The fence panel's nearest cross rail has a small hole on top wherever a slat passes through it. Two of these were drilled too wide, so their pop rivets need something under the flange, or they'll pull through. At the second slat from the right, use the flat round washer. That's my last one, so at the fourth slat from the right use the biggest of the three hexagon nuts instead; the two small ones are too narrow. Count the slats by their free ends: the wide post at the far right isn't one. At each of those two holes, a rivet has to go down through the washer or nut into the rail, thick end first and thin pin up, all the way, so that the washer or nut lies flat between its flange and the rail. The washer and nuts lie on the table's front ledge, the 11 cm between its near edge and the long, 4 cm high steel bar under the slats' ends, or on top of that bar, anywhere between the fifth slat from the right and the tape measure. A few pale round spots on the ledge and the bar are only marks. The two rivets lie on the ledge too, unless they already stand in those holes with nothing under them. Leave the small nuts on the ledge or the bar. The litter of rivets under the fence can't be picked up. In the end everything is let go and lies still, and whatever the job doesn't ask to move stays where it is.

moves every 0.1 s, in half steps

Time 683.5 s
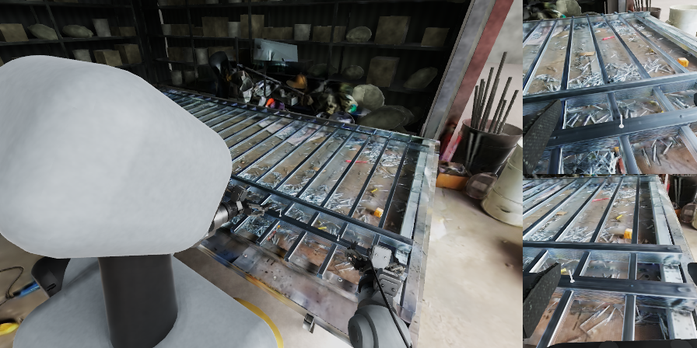C532 R585645375540526588591501458101e559655222 L503640432566525571573500432100e375657347

R517478489 L513490491492504507460
R533456477496500500500 L526480481485506515460
R531454478e549446480 L524464485491504509467e508458587
R540468474e549424457 L535482476496506509464e506450586
R551492463 L549508464492506511474
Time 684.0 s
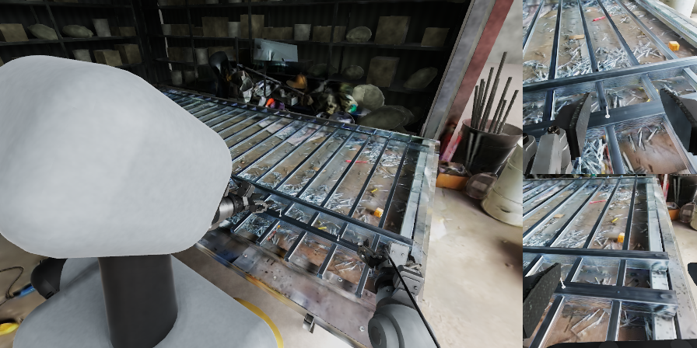C532 R590638371539527588591501459101e566646217 L507638428565537566571499430056e378651361

R565502456496500500500 L559512459491508512483
R546502471e522430456 L540506474493506508494e526462564
R547504470e520426457 L538510477497504506490e531476549
R551514463 L546522471496502509490
R565520453496502500500 L558530457491506509492
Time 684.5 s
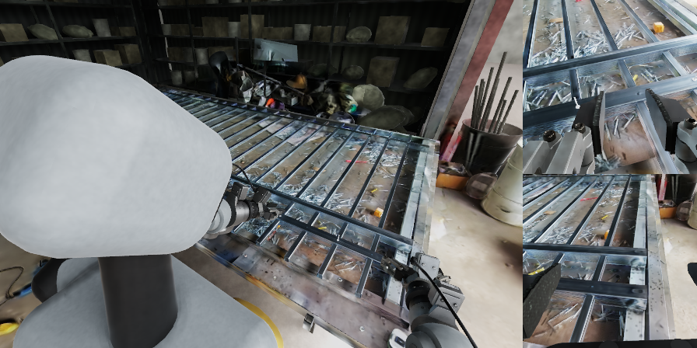C532 R604639361538529588592500460101e568631205 L520643418564548560568500427032e389647375

R546512468e495470473 L539516472494504506500e536482537
R546510468e494472476 L536518478497502506495e536480537
R551514463497500499500 L544526472496502509500
R568520454 L557534458493504508500
R546512471 L538520473496504505500e538484527
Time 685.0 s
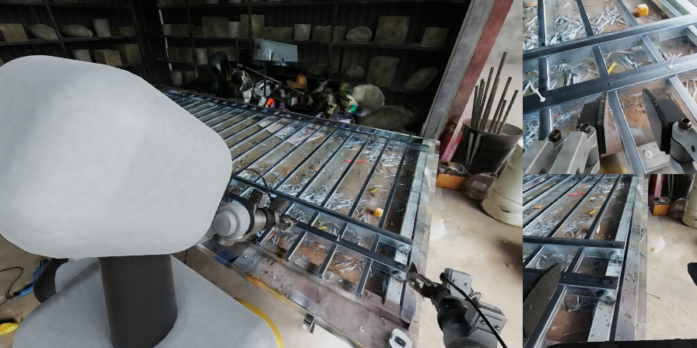C532 R616642353539530587591499459101e564627199 L531650410563555555566500425028e403647381

R535514476496502502500e497484490 L536522474494504506500e533472535
R531516478e499482489 L543526474496502509500
R542520473 L556534460495504507500
R528516480497502499500 L535524476496502505500e536480524
R513506491 L531524478497502506500e534468529
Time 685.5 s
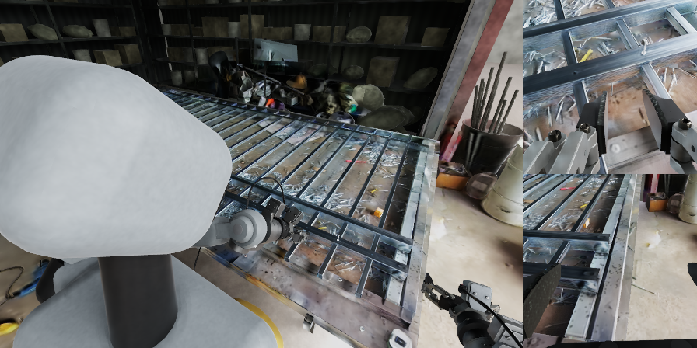C532 R623645348539532586591499459101e563624197 L541656403561561551565499424028e414644386

L542526477498502508500
L556536460493504508500
Re505486497 L533524477496502505500e538476520
Re505484497 L531526478497502506500e537464526
L541530475498502508500
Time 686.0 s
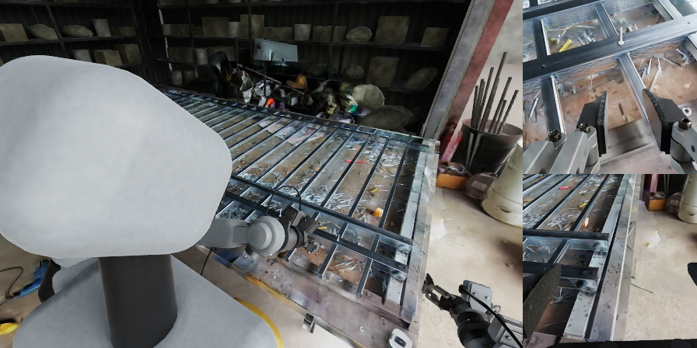C532 R623645348539532586591499459101e564623196 L551663396558566547563500422028e425640390

L552538462494504510500
L531526478495502507500e541470516
L532526483497502506500e539458522
L541532480496502509500
L547542465492504511500
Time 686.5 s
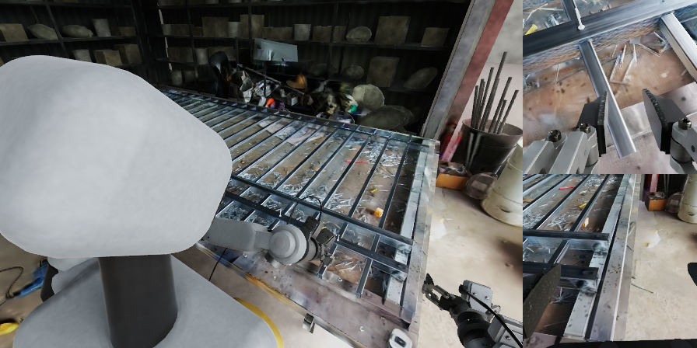C532 R623645348539532586591499459101e564623196 L561672387554573541561500421028e438635392

L531526481497502506500e541470509
L523524488497502506500e534456516
L523522492498502508500
L524526489498502508500
Re504488498 L519522489497502506500e529466507
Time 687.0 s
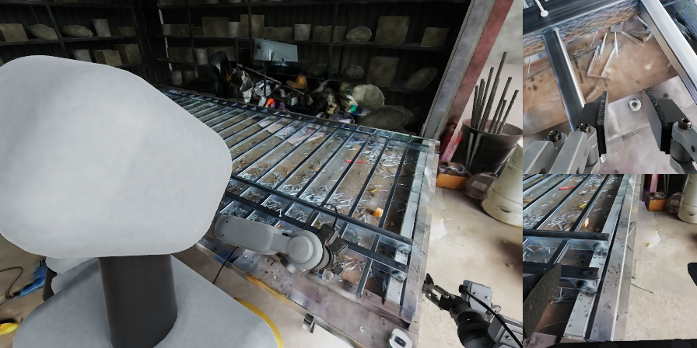C532 R623645348539532586591499459101e564623196 L568678383551578537559500419028e447631392

Re504488498 L515518490e526456513
L510504501
L506510499500502504500
L506512499496502505500
L506512499e514468508
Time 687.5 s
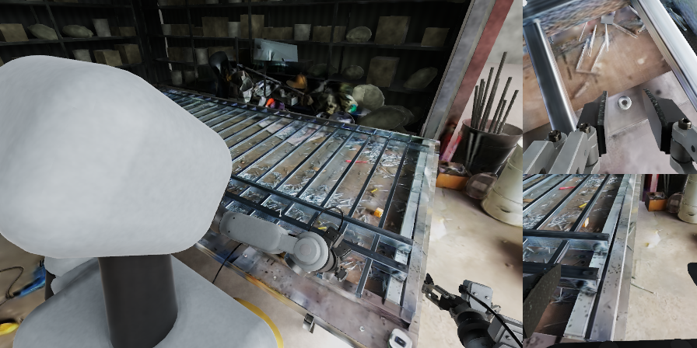C532 R623645348539532586591499459101e564621196 L570682381549580534558499419028e451625394

L504512500497500504500e515464510
L505512502501502506500
L505508502
L503504501
Le502486504
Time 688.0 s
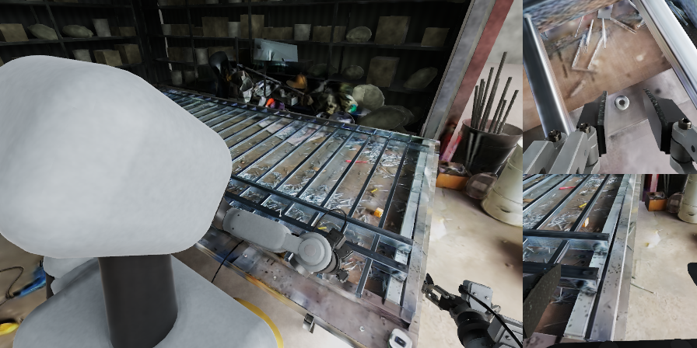C532 R623645348539532586591499459101e564621196 L571684381547582534558501418028e453621394

Le502486504
hold
hold
hold
L498508501
L497516499
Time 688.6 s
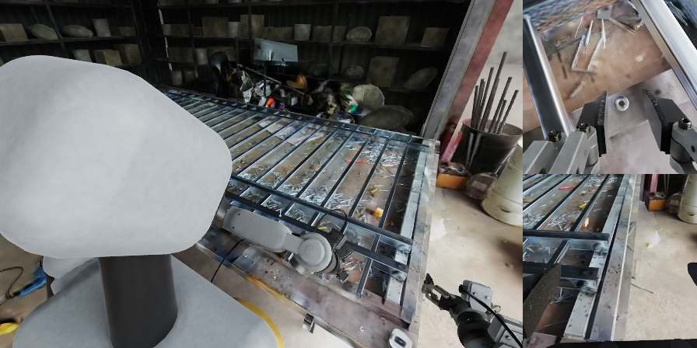C532 R623645348539532586591499459101e564621196 L571684381547581534557501418028e454620395

L496524500
L494526501
L492526502e496496502
L495520503e499494503
L497516504
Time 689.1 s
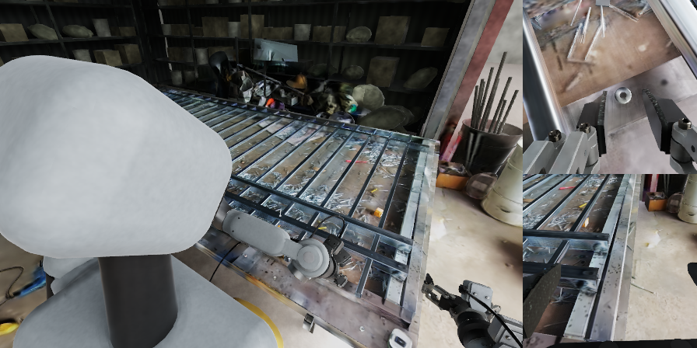C532 R623645348539532586591499459101e564621196 L570689381547582533557501418028e453621395

L499512503
L498514501
L499514498
L496514497
L495514498
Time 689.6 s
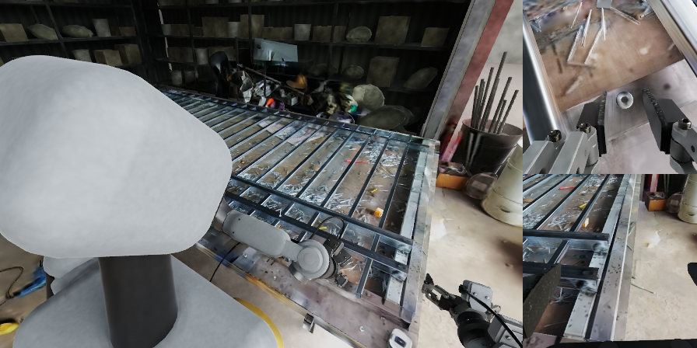C532 R623645348539532586591499459101e564621196 L571690382548581534557501418028e453621395

L494514497
L494512497
L494510497
L492508498
L494508497497500504495
L494508497497500504495
L493508499499500503494
L493508499499500503494
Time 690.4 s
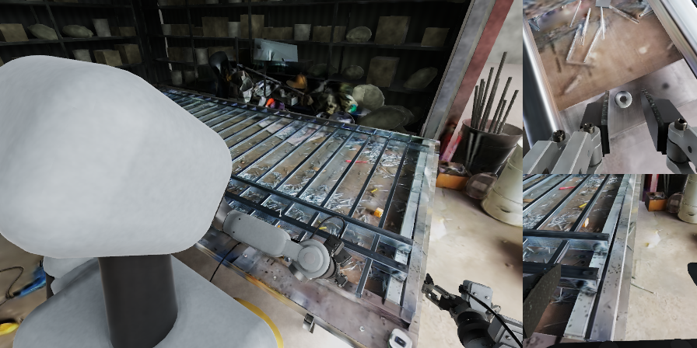C532 R623645348539532586591499459101e564621196 L571690381548581534558500418024e453621395

L493508499499500503494
L493508499499500503494
L493508499499500503494
L494506501501500502494
L494506501501500502494
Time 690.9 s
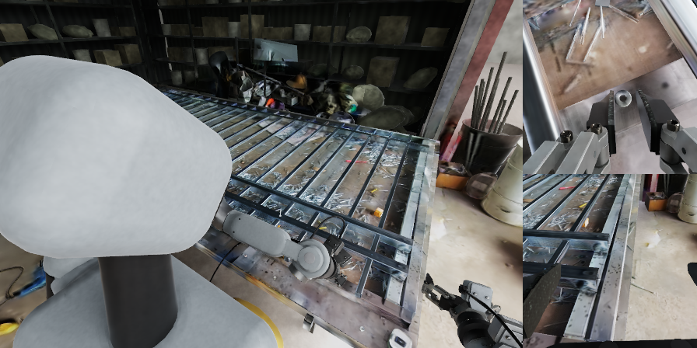C532 R623645348539532586591499459101e564621196 L571690381547581533558500418017e453621395

L496506500500500500494
L496506500498500501494
L496506500499500503494
L494506501501500502495
L496506502501500502495
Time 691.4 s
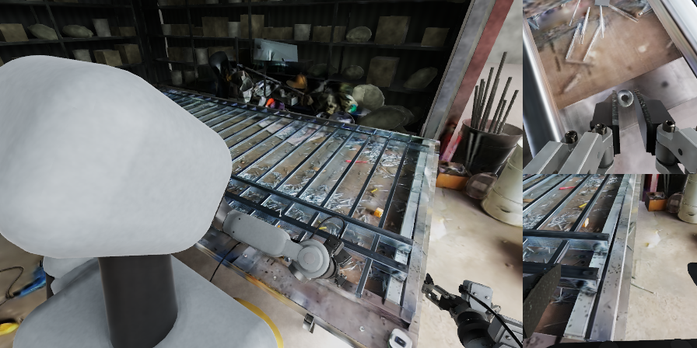C532 R623645348539532586591499459101e564621196 L571690381547581533557500418013e453621395

L496506502500500500507
L496506500
L496504500
L496502500
hold
L500500500
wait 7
R486488517502494499460 L494474510
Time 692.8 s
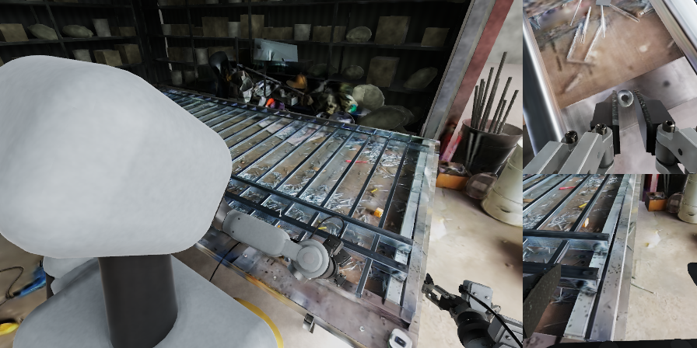C532 R623645348539532586591499459096e565621196 L570690381547582533557500418013e452620395

R472476531504488498460 L487446523
R473476530502488499460 L496438525
R470496537502490499460 L493442533
R461512546502492499470 L482450542
R456524549501492502482 L479446557
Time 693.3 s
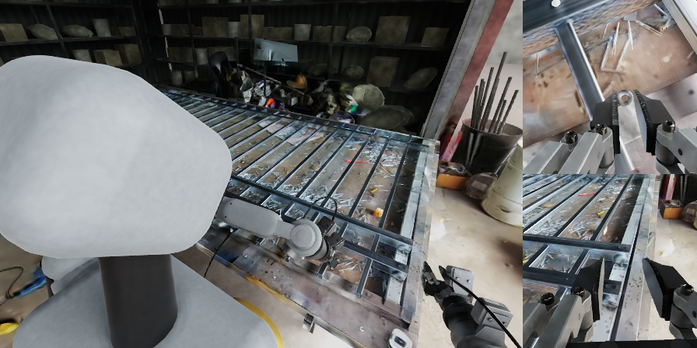C532 R615642358532529590594499467033e572615201 L564680390546582533558501418013e446614399

R470514532501494502495 L490460533e476460515
R472516531500494500491 L488466536e474458514
R466522541502494499492 L480466547
R458530548500492500494 L472462565
R472524529e519506526 L486470537
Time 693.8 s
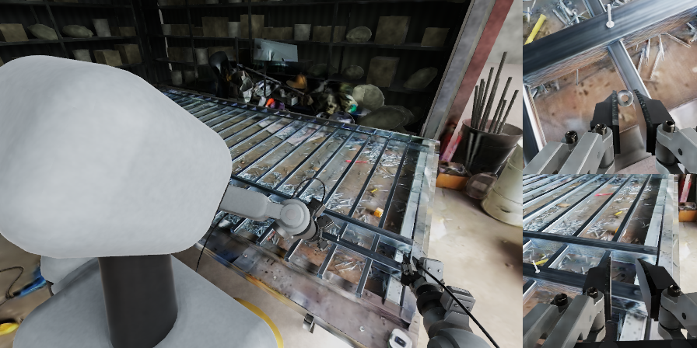C532 R607647367527528592596499472023e581607208 L559674401546582533558501418013e437607403

R476518531500496500500e497564520 L486472537
R468522542502496499500 L479472545e465460510
R457528551503494501500 L472466565e456450511
R473514533 L484474545
R473518535501496502500 L489490534
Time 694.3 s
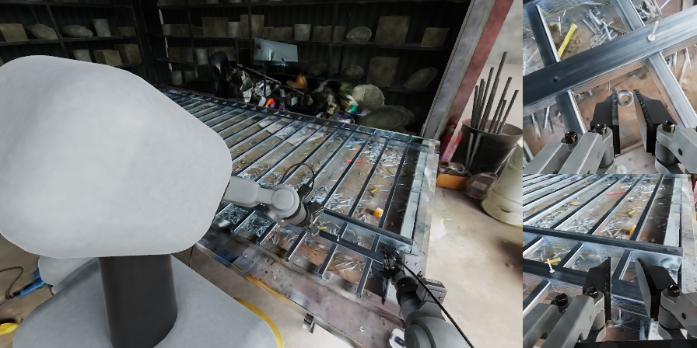C532 R599652377524527593597499476023e579625215 L553669413547582533558500418013e428599404

R468526545502496499500 L488500532
R457532551503494501500 L482500542e479472503
R459532550501494502500 L491498525e492464502
R461532553500494500500 L501492511
R460532552500494500500 L505490502
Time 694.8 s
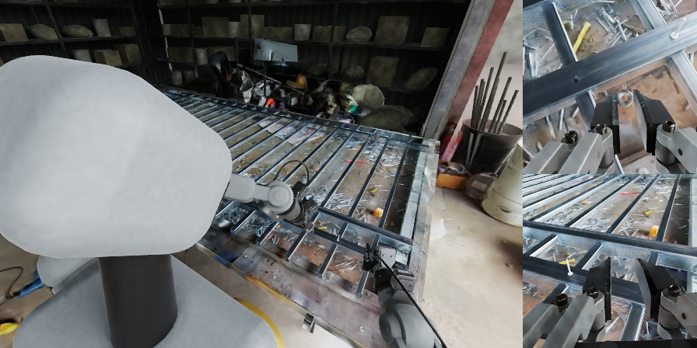C532 R590659389520526595598498480023e577639226 L550670418546582533558501418013e425595405

R460534552501492502500 L506492499
R459536554503492501500 L506492499e507472501
R462536552502494499500 L508492498e509466500
R462536551500494500500 L504492503
R467532548501494502500 L502496499
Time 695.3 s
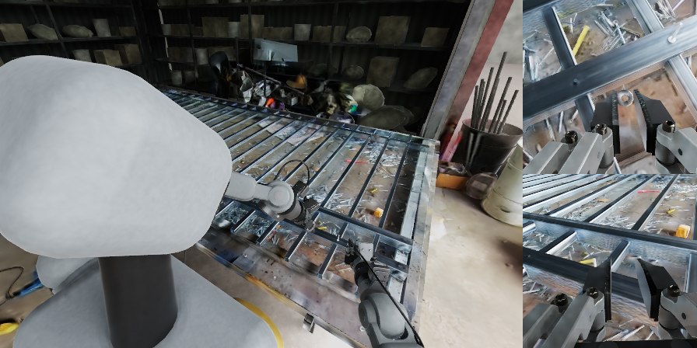C532 R580667402514524596599499486023e574649237 L550669418547582533557500418013e426591405

R473528542503494501500
R482522530 Le507472501
R486520524500496500500 Le509468500
R486516521
R490514519500496500500
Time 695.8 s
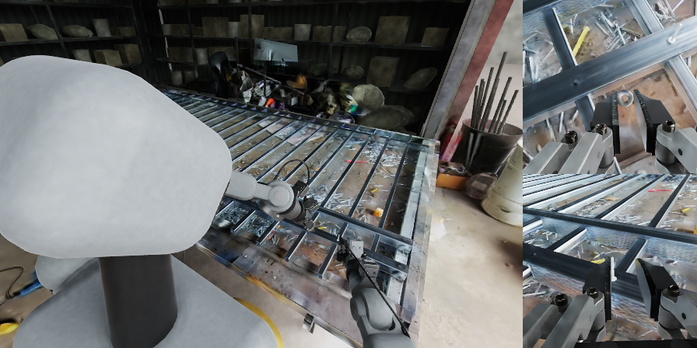C532 R577672408511523597599499489023e572653244 L550669418547582533557500418013e426588405

R491512516
R494510515
R492510514502496499500 Le508476498
R493510513 Le508474498
R498514513
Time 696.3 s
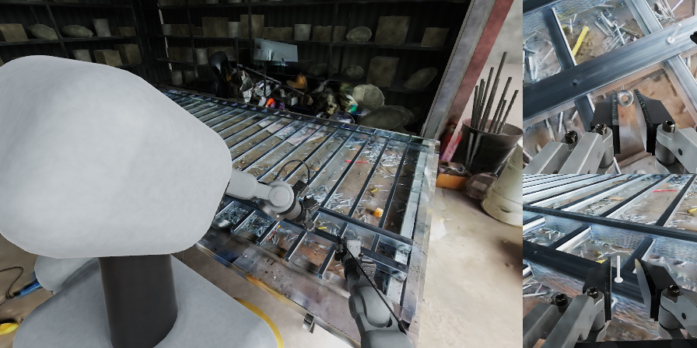C532 R576674411509522597600499491023e571654246 L550669418547582533557500418013e427585405

R494510510500496500500
R494504506
hold
hold
hold
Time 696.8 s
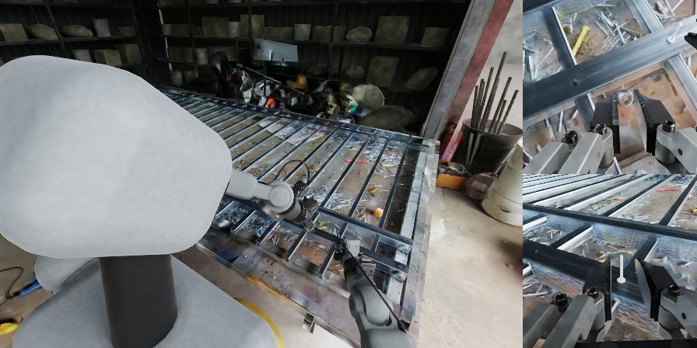C532 R575675412508522597600499492023e571654247 L550669418547582533557500418013e427585405

hold
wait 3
R499504507
R500508512
R499506510
R499504510
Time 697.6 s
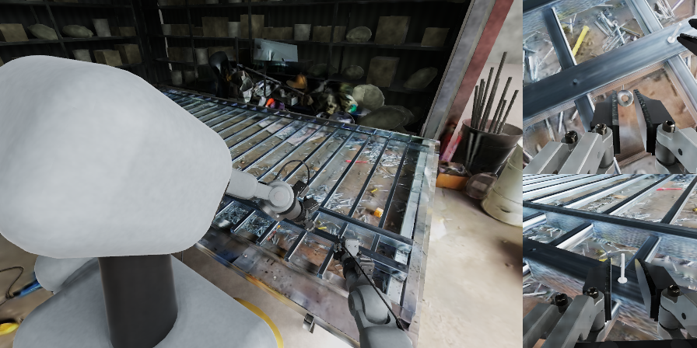C532 R575676414507523597600499493023e571655249 L550669418547582533557500418013e427585405

R500504512
R500506512
R500506509
R499504510
R498502508
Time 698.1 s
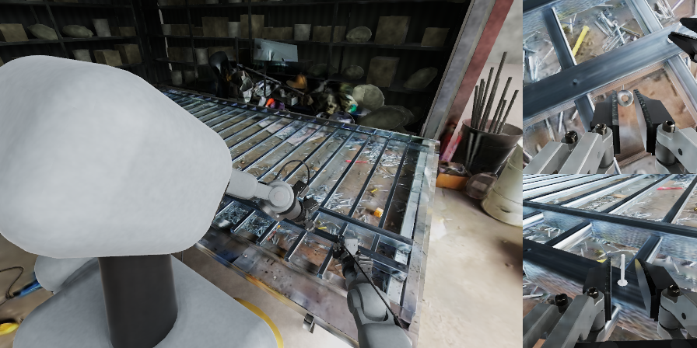C532 R575678416507523597600499493023e571655251 L550669418547582533557500418013e427585405

R498500505
R499500503500500500477
R498498501500500500477
R498500501500500500487
R498500501
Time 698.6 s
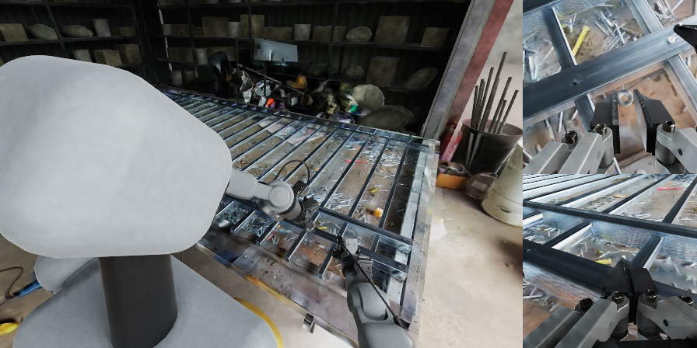C532 R575678417508522597600499493001e571655252 L550669418547582533557500418013e427585405

R498500501
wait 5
R500490500
R500480500
R500470500
R500464500
R500464500
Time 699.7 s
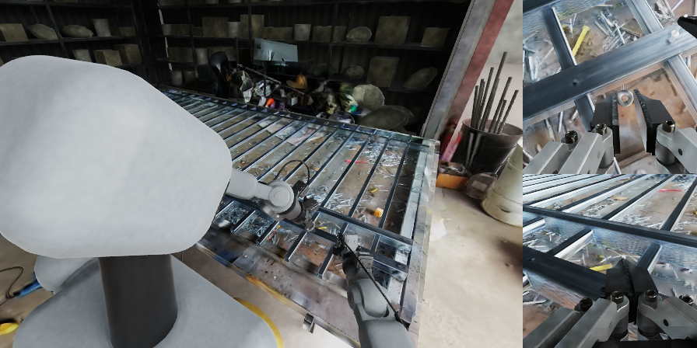C532 R575673417508523597600498492001e572655251 L550669418547582533557500418013e427585405

R500462500
R503464494
R511466487
R528474471
R533482459
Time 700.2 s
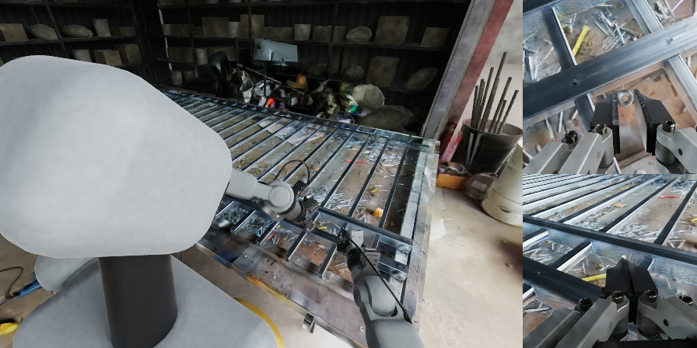C532 R577666414507523597600499493001e574652249 L550669418547582533557500418013e427585405

R527492467
R520494473
R516494475
R521496475
R515496481
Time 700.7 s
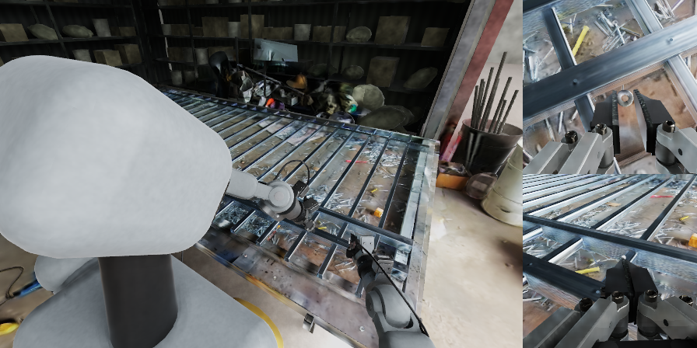C532 R582665406507523597600498493001e576648242 L550669418547582533557500418013e427585405

R510498485
R508496486
R510496485
R513496486
R511498487
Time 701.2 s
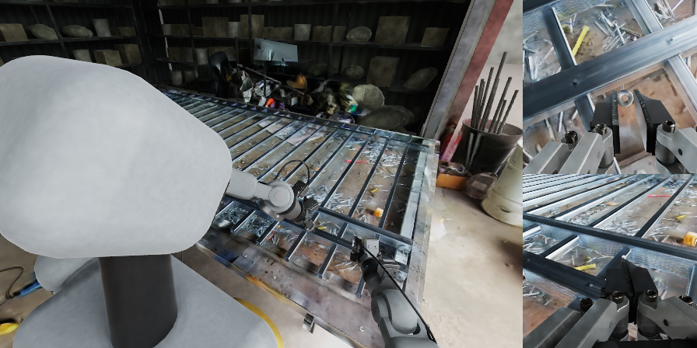C532 R584665403507523597600498493001e576647239 L550669418547582533557500418013e427585405

R509498491
R504498495
R504496498
R502498499
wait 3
L516474496
L530448493
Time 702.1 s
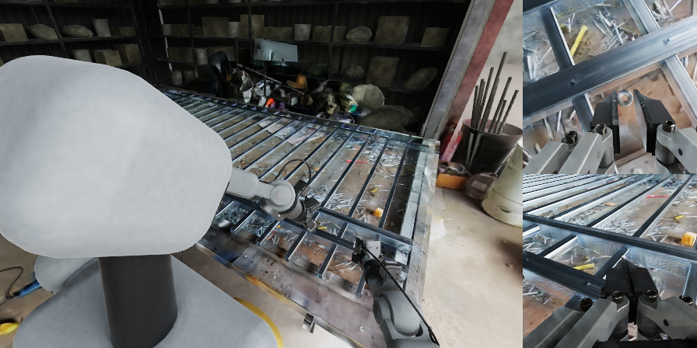C532 R585665403507523597600498493001e576646238 L552667417547582533557500418013e429584404

L553462494
L567496493
L562520489
L550528491
L537530496
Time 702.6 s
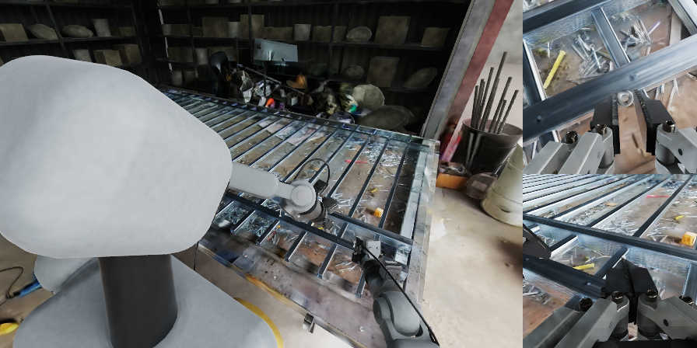C532 R585665403507523597600498493001e576646238 L566666414548581533557500418013e442584403

L530530497
L522526499e530504493
L513524500e522502495
L507520501
L506516503
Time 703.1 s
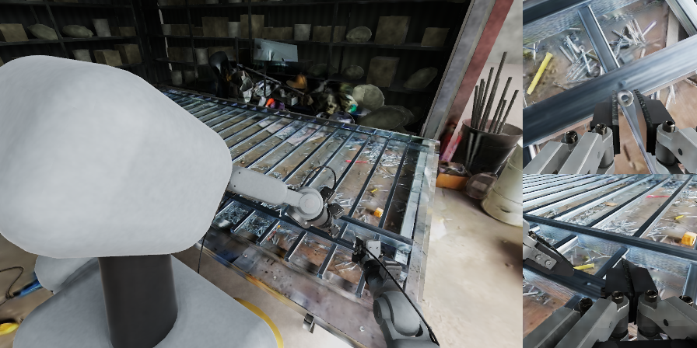C532 R585665403507523597600498493001e576646238 L571672414548581533557500418013e448586402

L504518500
L503516501
L502516499
L501516502
L501516502
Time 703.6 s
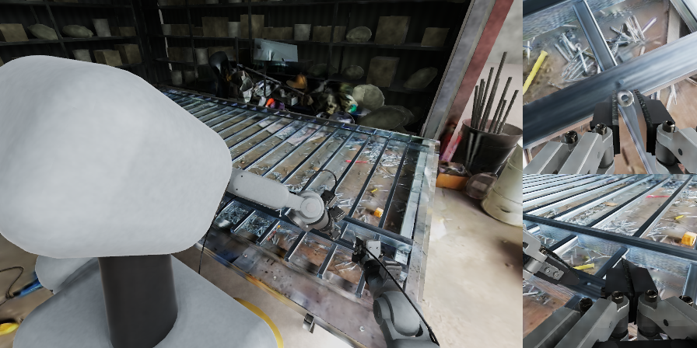C532 R585665403507523597600498493001e576646238 L572675413547581533557500418013e449588401

L498510501
L498506501
hold
hold
hold
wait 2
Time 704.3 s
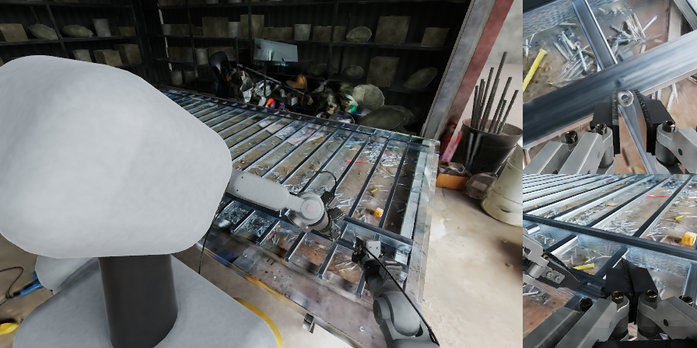C532 R585665403507523597600498493001e576646238 L572676413547582533557500418013e450588401

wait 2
L507502505
L513506511
L515508510
L512510509
L511508508
